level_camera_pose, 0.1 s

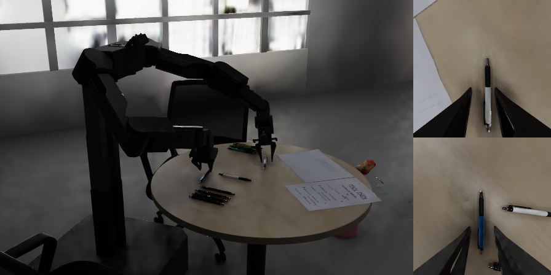R -4 756 1712, 9 93 34, 95 1 -30, 42. L 258 772 1841, 7 92 -40, -98 14 16, 41. Camera 797, 0 34 94, 100 0 0
R499689678509593534595501470042 L565693710507592460402514516041

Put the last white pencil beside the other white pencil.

R500690677509594533596501470042 L564695711506592461402513515042
